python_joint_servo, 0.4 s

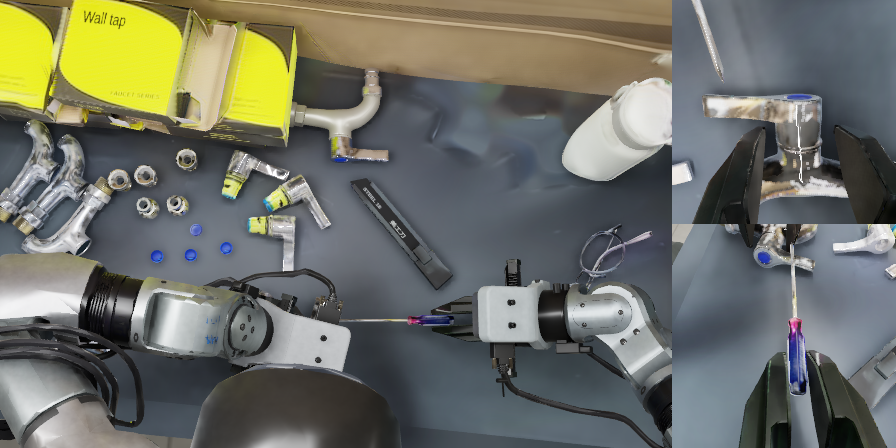R joints -32 -70 55 3 36 -27 56, 174 -106 49, -10 85 -51, 99 11 -2, 10. L joints -70 55 -77 -45 -56 68 -8, 136 44 18, -6 -34 -94, -99 15 1, 38. Camera 121 -4 943, 15 2 -99, 11 -99 0
right.servo_j([-0.565, -1.227, 0.959, 0.059, 0.634, -0.472, 0.983])
right.gripper.move(0.010)
left.servo_j([-1.222, 0.960, -1.351, -0.792, -0.977, 1.192, -0.132])
left.gripper.move(0.038)

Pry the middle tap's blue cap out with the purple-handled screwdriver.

right.servo_j([-0.609, -1.132, 0.971, 0.245, 0.584, -0.582, 1.118])
right.gripper.move(0.000)
left.servo_j([-1.222, 0.954, -1.353, -0.789, -0.977, 1.192, -0.131])
